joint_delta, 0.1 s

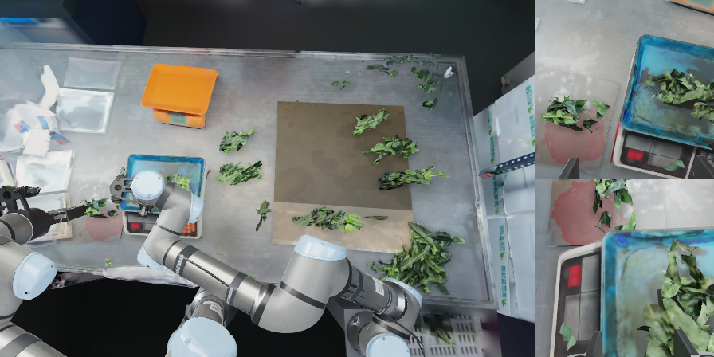R joints -25 -139 -47 -57 99 -18, 466 493 208, 4 46 -88, 100 -8 0, 58. L joints -27 -78 -98 -81 73 51, 399 622 386, 37 6 -93, 17 -98 0, 87. Camera 298 6 1137, 25 6 -97, 1 -100 -5

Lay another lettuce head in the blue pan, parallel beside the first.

R501477426596500500501
